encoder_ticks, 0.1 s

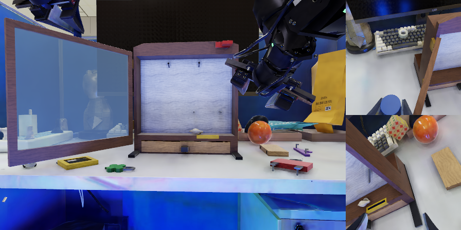R joints 23 89 46 21 24 41, 443 -199 146, 92 -7 -38, -26 -84 -48, 50. L joints -17 81 76 -18 -3 1, 444 189 294, 88 -22 -42, -24 -97 0, 16. Camera -39 -17 124, 100 0 -3, 0 -100 0
2308,3062,2569,2286,2321,2518,50,1855,2971,2908,1846,2018,2058,16

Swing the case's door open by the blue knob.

2344,3118,2632,2242,2373,2488,51,1895,3023,2950,1857,2024,2059,0
